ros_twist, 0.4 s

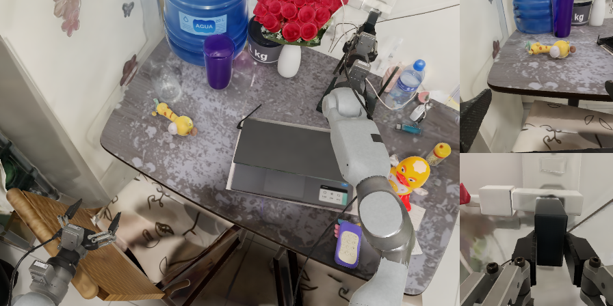R 963 -353 260, 94 -33 -7, -33 -94 -6, 25. L 423 332 157, 93 -25 -27, -26 -97 -1, 100. Camera 78 7 1177, 45 1 -89, 6 -100 2

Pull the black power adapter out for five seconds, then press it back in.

right_twist: {linear: {x: 0.006, y: -0.003, z: 0.000}, angular: {x: 0.00, y: 0.00, z: 0.00}}
right_gripper: {position: 0.000}
left_twist: {linear: {x: 0.000, y: 0.000, z: 0.000}, angular: {x: 0.00, y: 0.00, z: 0.00}}
left_gripper: {position: 0.100}
